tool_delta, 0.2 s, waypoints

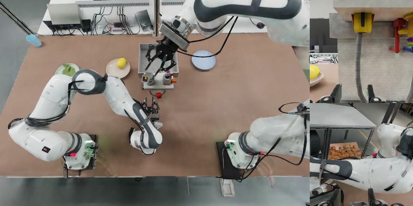R -19 485 333, -58 51 -63, -81 -32 49, 40. L -43 817 341, -2 -3 100, 100 0 2, 37. Camera 937, -1 94 35, 100 1 0

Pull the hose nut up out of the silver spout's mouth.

R502499500500500500499 L495502526500500500499
